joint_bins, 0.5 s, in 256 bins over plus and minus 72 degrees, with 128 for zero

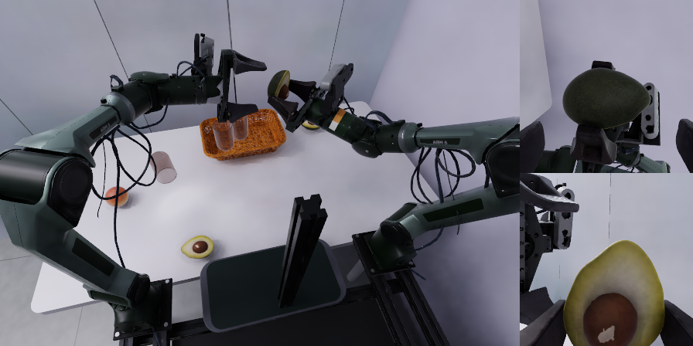R joints 23 72 -27 -29 -52 18, 304 -94 357, 71 69 14, 69 -72 4, 64. L joints -22 91 -73 -85 59 12, 299 -31 380, 8 -98 -18, 0 -18 98, 99. Camera -202 70 727, 60 -13 -79, -22 -98 0

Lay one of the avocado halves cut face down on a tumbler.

128 128 128 128 128 128 148 122 133 124 127 122 126 254
